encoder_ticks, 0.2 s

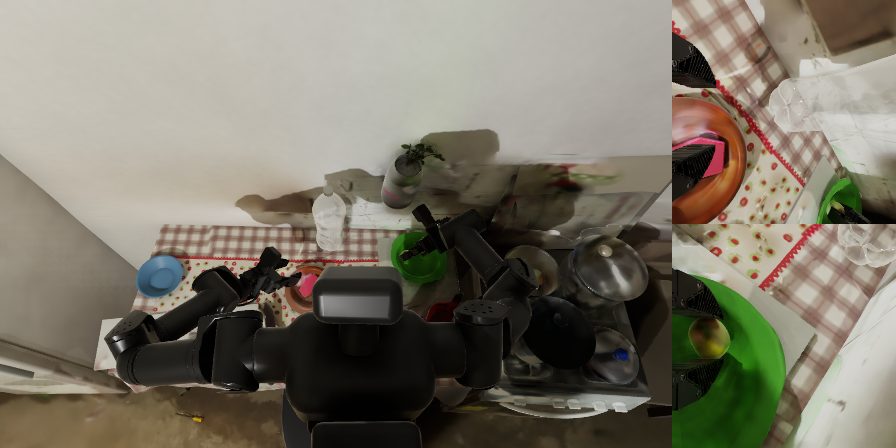R joints -40 -38 52 -69 -39 55 34, 461 -228 40, 9 44 -89, 57 -76 -31, 37. L joints -7 67 -45 -115 46 20 -1, 382 187 119, 51 -51 -69, -71 -70 0, 55. Camera -155 39 1399, 49 -1 -87, -2 -100 -1
1587,1611,2637,1260,1602,2671,2430,37,1966,2809,1531,743,2574,2281,2041,55

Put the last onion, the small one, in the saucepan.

1610,1554,2585,1160,1547,2726,2373,0,1966,2809,1531,743,2574,2281,2041,55
